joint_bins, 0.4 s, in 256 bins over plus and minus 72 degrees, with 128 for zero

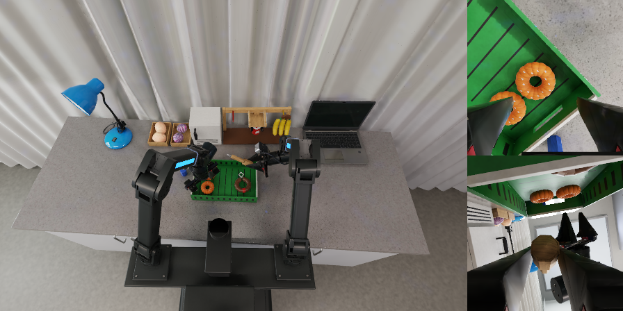R joints -3 137 84 -47 -69 -91, 393 -110 123, -2 93 -37, -98 5 17, 28. L joints -27 120 71 -42 -1 -69, 314 91 81, -2 2 -100, -68 74 2, 77. Camera -133 -39 1094, 50 0 -86, 0 -100 0

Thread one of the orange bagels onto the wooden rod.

128 128 128 128 128 128 0 127 132 128 133 128 131 237
